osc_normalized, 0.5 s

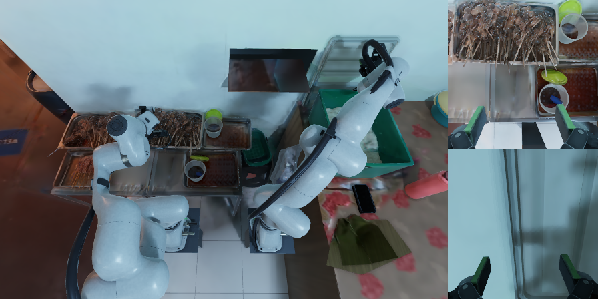R 726 -723 449, 100 0 -3, -3 1 -100, 91. L 344 315 272, 44 -1 -90, 2 -100 2, 91. Camera -172 -19 1125, 46 0 -89, 0 -100 0

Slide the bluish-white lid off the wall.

[0.003, -0.002, 0.001, -0.003, 0.003, 0.000, -1.00, 0.000, 0.000, 0.000, 0.000, 0.000, 0.000, -1.00]
